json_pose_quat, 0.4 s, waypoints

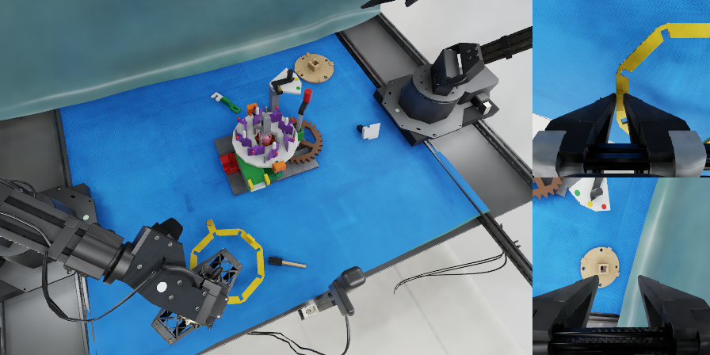R 137 -271 298, 34 48 -81, 81 29 51, 39. L -228 208 69, 22 11 -97, 43 -90 -1, 6. Camera -331 135 646, 42 -20 -89, -39 -92 2
{"right": {"position": [0.137, -0.271, 0.298], "rotation": [0.016, 0.511, 0.803, 0.307], "gripper": 0.039}, "left": {"position": [-0.228, 0.208, 0.069], "rotation": [0.030, -0.967, -0.220, -0.121], "gripper": 0.006}}

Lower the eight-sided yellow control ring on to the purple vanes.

{"right": {"rotation": [0.017, 0.510, 0.803, 0.307], "gripper": 0.040}, "left": {"position": [-0.129, 0.094, 0.160], "rotation": [0.022, -0.974, -0.196, -0.113], "gripper": 0.000}}
